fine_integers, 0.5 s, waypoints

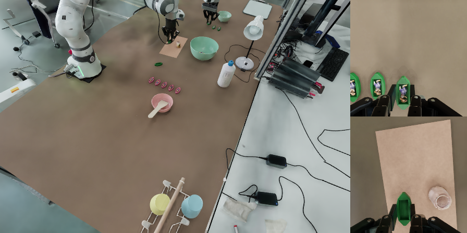R 300 3 43, 0 0 -100, 100 2 0, 25. L 457 419 38, -1 2 -100, -100 -1 1, 25. Camera 861 -1142 883, -21 53 -82, 89 45 6
29960,323,4257,21926,22440,21,2507,45711,41939,3753,-22311,22063,347,2514

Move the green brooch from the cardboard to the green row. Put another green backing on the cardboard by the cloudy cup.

30146,1610,2168,21819,22591,-75,0,46206,42236,1840,-22492,22018,-5,38
